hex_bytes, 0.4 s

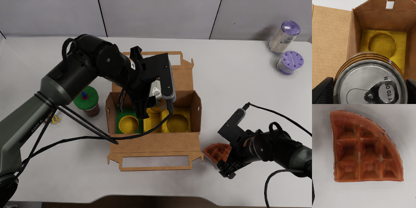R 228 789 186, -12 99 12, 70 0 72, 94. L 2 588 295, 45 88 14, 11 10 -99, 64. Camera 863, 1 91 40, 100 -1 0

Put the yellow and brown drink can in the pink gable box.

8008008008008008000CA8B48B987F7A680586377D
